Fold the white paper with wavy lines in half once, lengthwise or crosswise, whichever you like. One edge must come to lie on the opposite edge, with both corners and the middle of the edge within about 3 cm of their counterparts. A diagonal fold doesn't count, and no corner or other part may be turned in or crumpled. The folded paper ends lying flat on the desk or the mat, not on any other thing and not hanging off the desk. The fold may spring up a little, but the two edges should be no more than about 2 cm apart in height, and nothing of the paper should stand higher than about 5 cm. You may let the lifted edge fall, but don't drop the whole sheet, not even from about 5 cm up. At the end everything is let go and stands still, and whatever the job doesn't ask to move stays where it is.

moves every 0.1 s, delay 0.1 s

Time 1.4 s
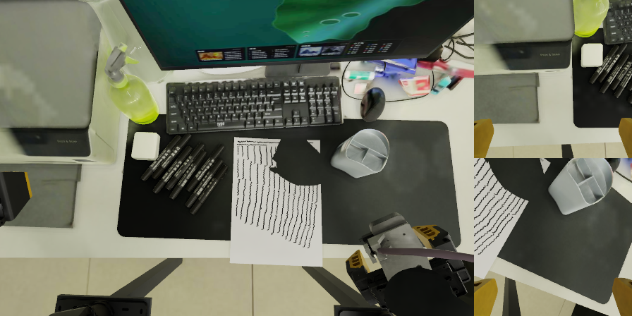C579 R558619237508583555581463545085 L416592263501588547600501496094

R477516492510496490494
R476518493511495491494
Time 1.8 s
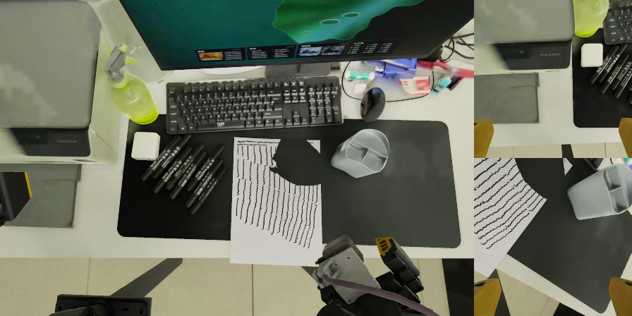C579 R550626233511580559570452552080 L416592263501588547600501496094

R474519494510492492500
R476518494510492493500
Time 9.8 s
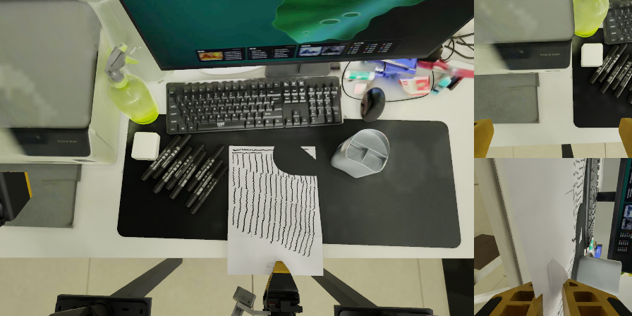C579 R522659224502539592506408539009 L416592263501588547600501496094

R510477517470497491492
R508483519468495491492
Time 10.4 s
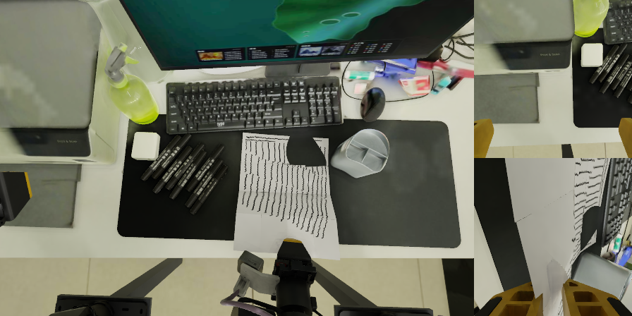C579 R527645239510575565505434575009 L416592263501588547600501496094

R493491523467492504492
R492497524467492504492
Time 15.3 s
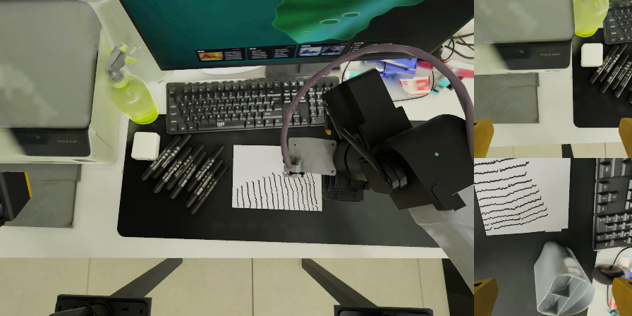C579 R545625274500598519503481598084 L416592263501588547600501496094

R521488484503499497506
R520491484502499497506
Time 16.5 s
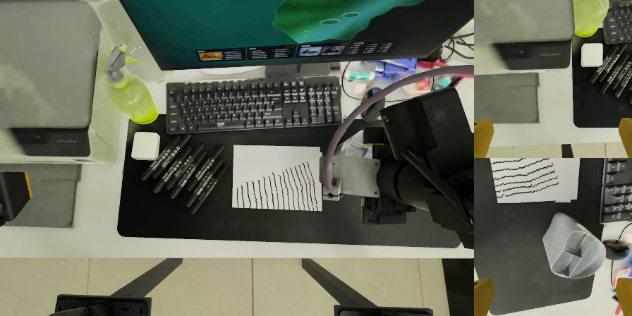C579 R556619267501598521502479598090 L416592263501588547600501496094

R507497493
R507498493
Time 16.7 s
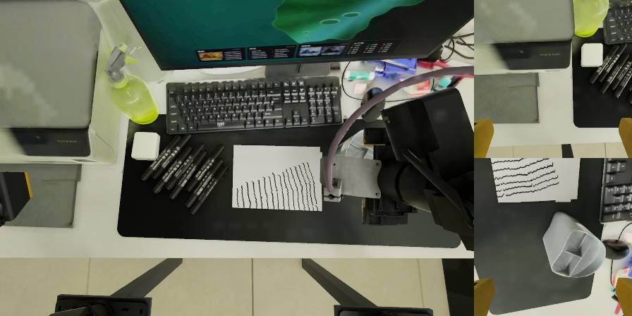C579 R556619267501598521502479598090 L416592263501588547600501496094

R507498493
R507498493
R505496495
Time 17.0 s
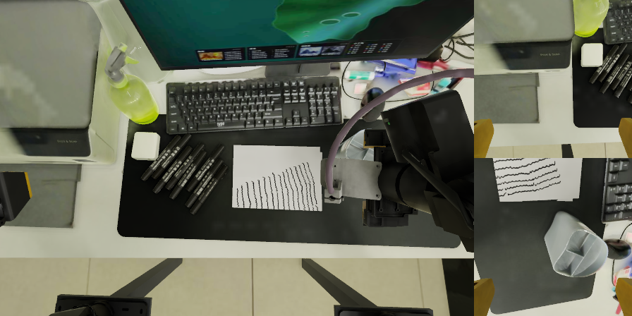C579 R557619265502598521502479598090 L416592263501588547600501496094

R504498498
R502500499
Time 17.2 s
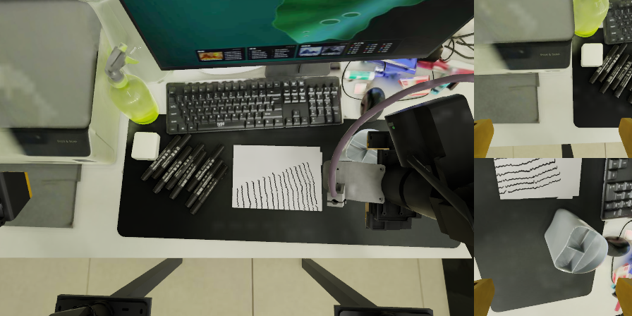C579 R557618265502598522502478598090 L416592263501588547600501496094

hold
hold
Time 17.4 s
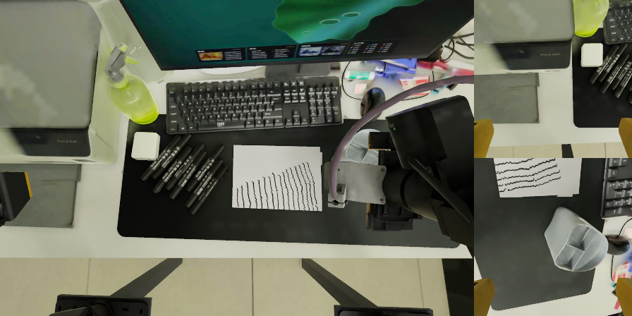C579 R557618265503597522502478597090 L416592263501588547600501496094

hold
hold
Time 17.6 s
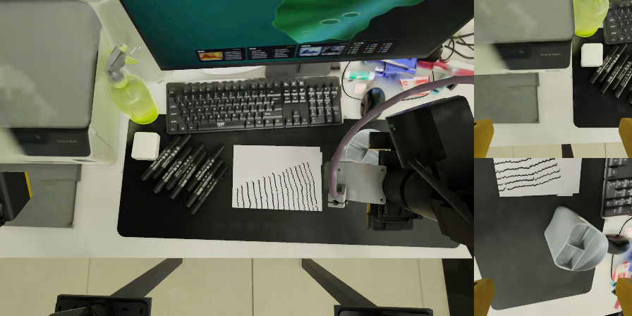C579 R558618265503597522502478597090 L416592263501588547600501496094

hold
hold
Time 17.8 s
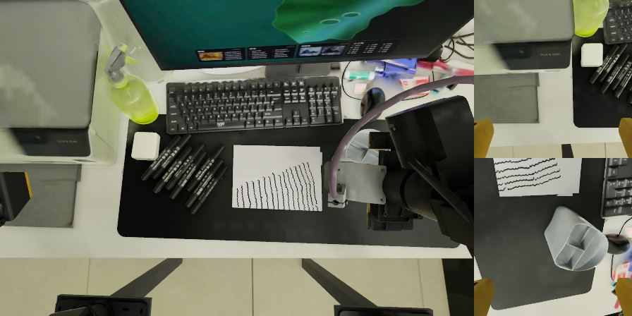C579 R558618265503597522502478597090 L416592263501588547600501496094

hold
hold
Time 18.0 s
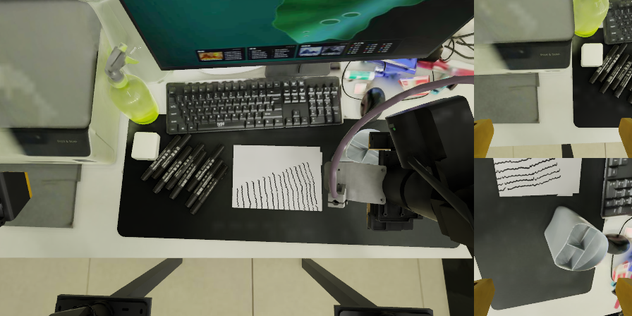C579 R558618265503597522502478597090 L416592263501588547600501496094

hold
hold
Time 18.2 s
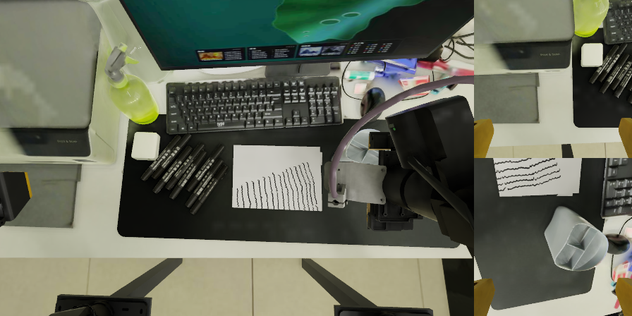C579 R558618265503597522502478597090 L416592263501588547600501496094

hold
hold
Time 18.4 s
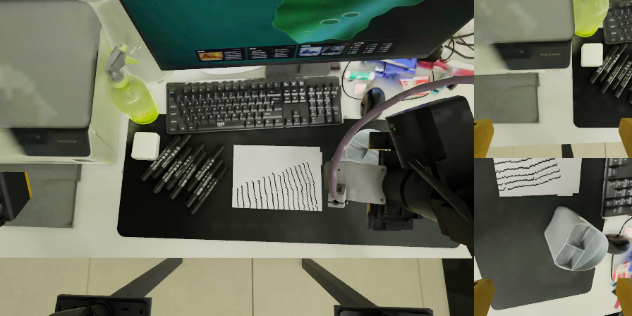C579 R558618265503597522502478597090 L416592263501588547600501496094

hold
hold
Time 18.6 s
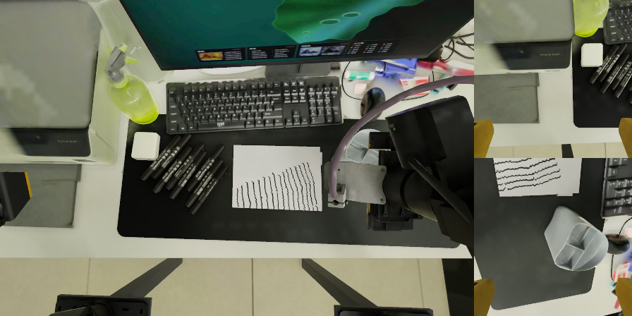C579 R558618265503597522502478597090 L416592263501588547600501496094

done
